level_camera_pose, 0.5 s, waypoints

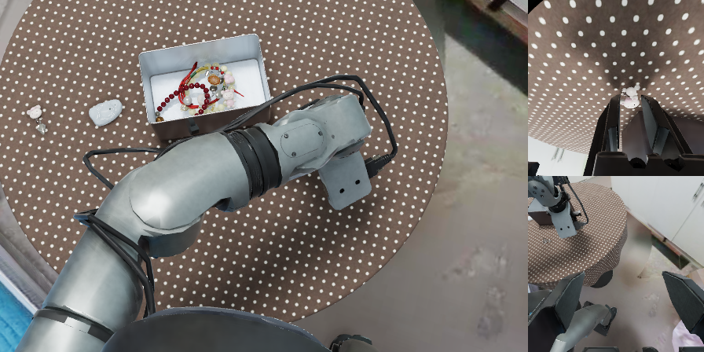R 288 526 7, -23 56 80, 97 10 21, 82. L 46 696 228, -14 96 22, -88 -2 -48, 20. Camera 718, 0 97 25, 100 0 0
R572632252477556580597510521082 L511674307486596522412498452020

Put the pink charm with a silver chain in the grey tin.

L503647311493598519416505446000
